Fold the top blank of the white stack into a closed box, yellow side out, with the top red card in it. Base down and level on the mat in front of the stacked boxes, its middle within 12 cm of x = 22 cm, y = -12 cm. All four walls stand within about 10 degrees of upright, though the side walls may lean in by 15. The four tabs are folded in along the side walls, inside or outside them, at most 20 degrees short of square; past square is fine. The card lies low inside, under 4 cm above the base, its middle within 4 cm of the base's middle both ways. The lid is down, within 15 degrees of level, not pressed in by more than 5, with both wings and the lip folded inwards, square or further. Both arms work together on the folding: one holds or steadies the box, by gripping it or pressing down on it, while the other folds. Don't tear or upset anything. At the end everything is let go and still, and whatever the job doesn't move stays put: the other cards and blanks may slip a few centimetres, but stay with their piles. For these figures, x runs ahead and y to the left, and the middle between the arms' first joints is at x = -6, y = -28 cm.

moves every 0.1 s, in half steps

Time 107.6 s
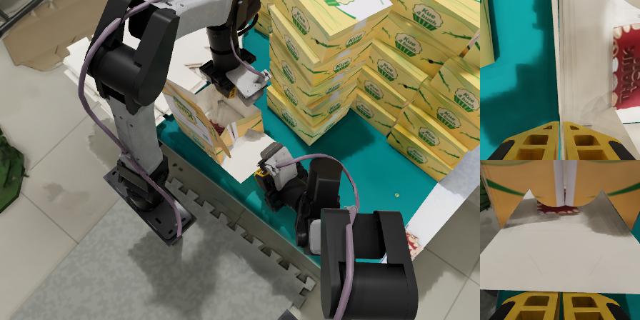C567 R509709336441544567574498567000 L497704375511597481425496435002

R467392566514508501500
R463404567512508500500
R462446560503506501500
R461476556498506501500
R472488543
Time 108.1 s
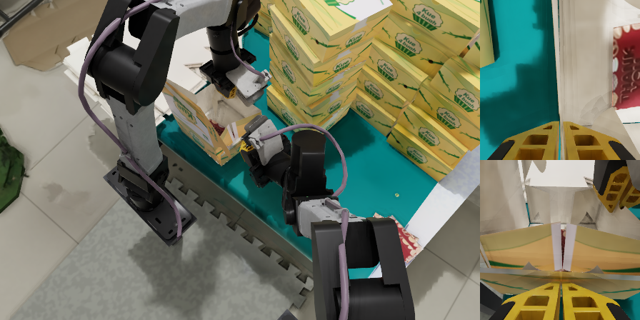C567 R502700345440543567574497568000 L497704375511597481425496435002

R480498526
R491492520
R492486519
R494486520
R492486519
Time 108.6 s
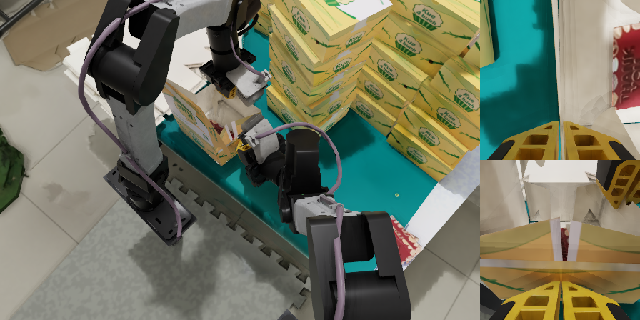C567 R501701345441545567574498567000 L497704375511597481425496435002

R492484519
R492484519
R494484517
R498488513
R500492507
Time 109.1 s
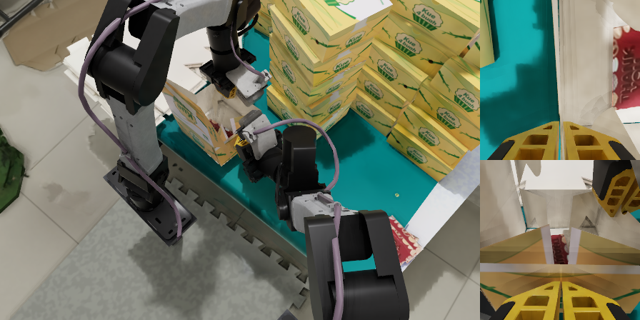C567 R500700347442544569576498565000 L497704375511597481425496435002

R500498504
hold
hold
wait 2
R503496486499496498500
R509494472
